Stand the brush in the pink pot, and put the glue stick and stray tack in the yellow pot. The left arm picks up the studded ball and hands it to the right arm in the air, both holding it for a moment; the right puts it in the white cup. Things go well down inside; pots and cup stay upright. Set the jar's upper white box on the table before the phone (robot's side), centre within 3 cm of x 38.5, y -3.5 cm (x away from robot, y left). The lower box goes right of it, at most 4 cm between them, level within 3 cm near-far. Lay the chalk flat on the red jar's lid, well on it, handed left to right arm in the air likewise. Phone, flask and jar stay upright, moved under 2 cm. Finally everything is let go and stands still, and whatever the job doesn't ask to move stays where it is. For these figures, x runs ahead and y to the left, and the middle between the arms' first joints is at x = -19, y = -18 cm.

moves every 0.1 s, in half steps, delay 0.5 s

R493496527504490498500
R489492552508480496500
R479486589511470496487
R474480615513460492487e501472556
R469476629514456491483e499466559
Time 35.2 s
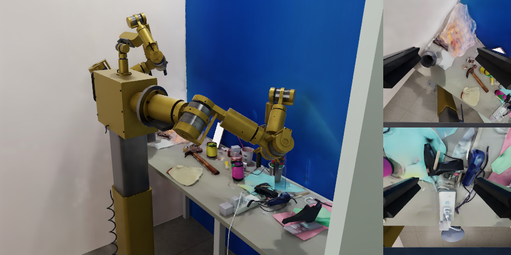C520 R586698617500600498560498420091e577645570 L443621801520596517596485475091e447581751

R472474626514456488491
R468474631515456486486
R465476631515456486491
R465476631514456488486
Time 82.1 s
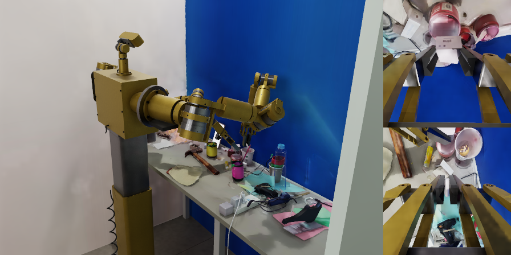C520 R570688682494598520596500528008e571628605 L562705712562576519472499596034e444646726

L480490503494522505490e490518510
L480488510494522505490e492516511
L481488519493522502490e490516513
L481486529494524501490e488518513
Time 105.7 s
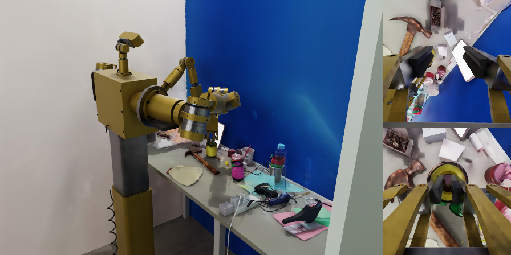C520 R527713735504596527599500486014e525623642 L515685766523597488545500589053e447636757

R565472409486490499510
R574506400484492501513
R571530403484492501508
R557566423487494500506
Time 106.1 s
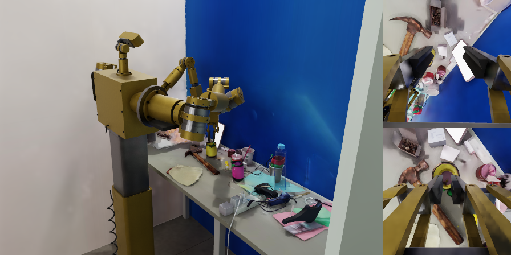C520 R527699731503597526599500487014e531621640 L515685766523597488545500589053e447636757

R543594442490496500500
R528584456492498501500
R517560470494500501500
R506530485
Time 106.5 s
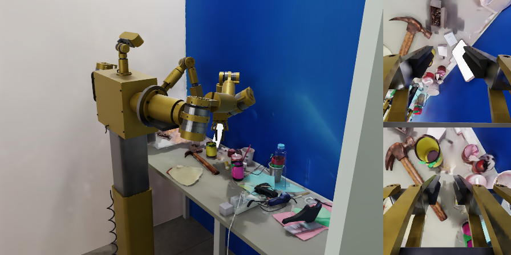C520 R539695713501599516600500494026e543623634 L515685766523597488545500589053e447636757

R502510494
hold
hold
R500520500500500500509
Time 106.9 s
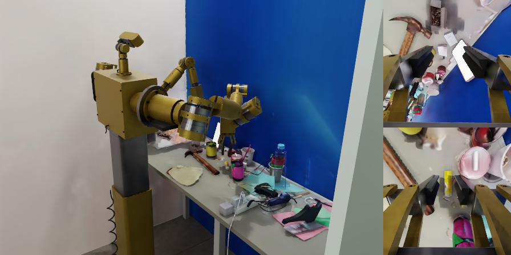C520 R547711701500600509600500497029e549631628 L515685766523597488545500589053e447636757

R500538503500502500509
R498546499499502502507
R497546500
R499540502
R497532500
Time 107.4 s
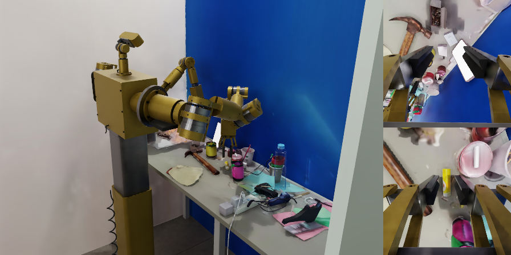C520 R548714700500600509600500497031e549633627 L515685766523597488545500589053e447636757

R498518499500500500462
R498506499500500500462
R498502499498500499475
R498500499500500500481
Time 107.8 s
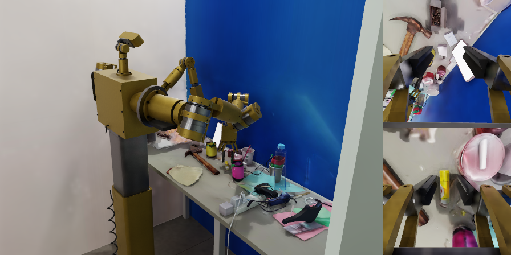C520 R549722701500600509600500496038e548637626 L515685766523597488545500589053e447636757

R500498500500500500481
R503502500500500500481
hold
hold
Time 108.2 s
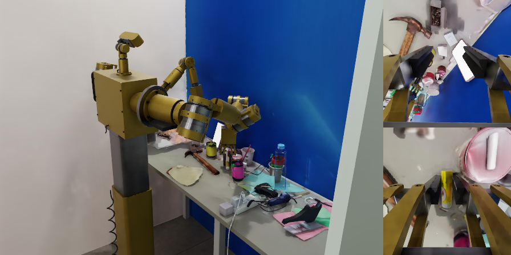C520 R548726701500600508600500496020e547638626 L515685766523597488545500589053e447636757

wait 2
R500472500
R500444500
R498414509506506495490
R495392521513510490490
R490384530519512484490
R484378538523516482490
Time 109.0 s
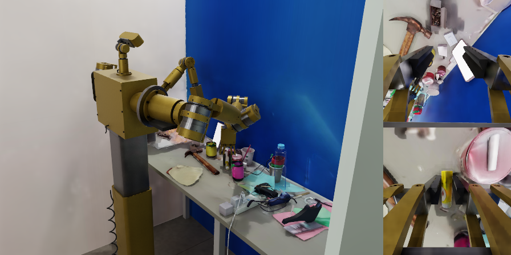C520 R548725701500600508600500497020e547638626 L515685766523597488545500589053e447636757

R478388551534520478490
R470396560543526475490
R461432566550528472490
R457464572556528472490
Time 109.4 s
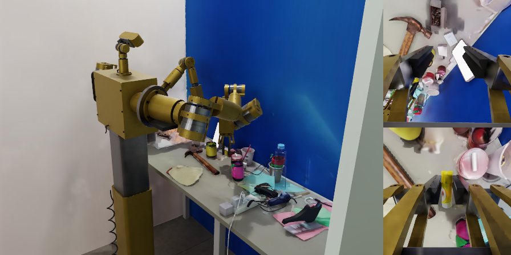C520 R546707703505599514599496490020e549633627 L515685766523597488545500589053e447636757

R449494572557526473490
R443514570559526474490
R443540560555522479490
R440558558553516482490
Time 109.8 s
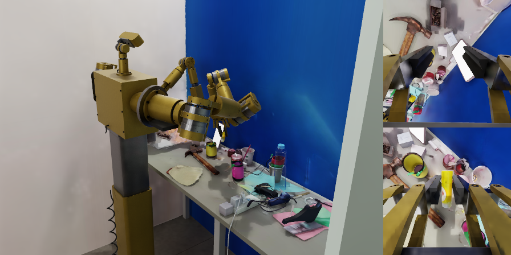C520 R543684714528589537593485466020e547631629 L515685766523597488545500589053e447636757

R454552543540512487490
R462550524523506489490
R480528510511502496490
R493508502
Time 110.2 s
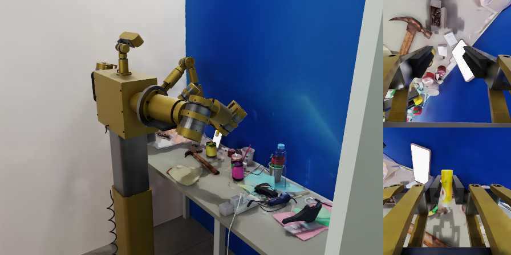C520 R536681730556556561578489439020e533644630 L515685766523597488545500589053e447636757

hold
hold
hold
R502516501
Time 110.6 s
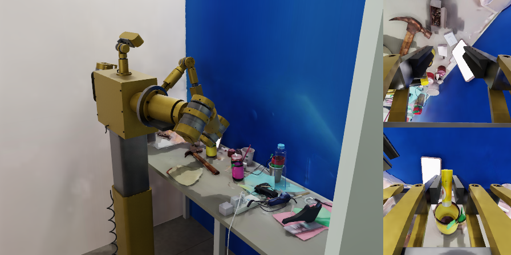C520 R530690739566533568572500431020e517657628 L515685766523597488545500589053e447636757

R502532504
R503544502
R501554498
R500546497
R500536497
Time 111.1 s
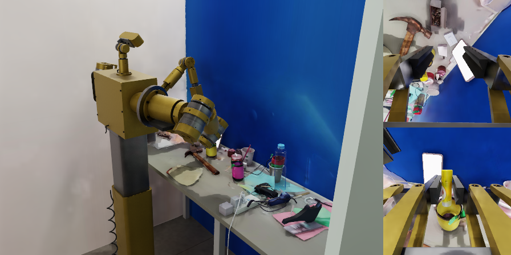C520 R529691739565532568572500431020e516658628 L515685766523597488545500589053e447636757

R498520499499500502514
R498506499499500502509e492508494
R500500500500500500507e494506495
R500504497
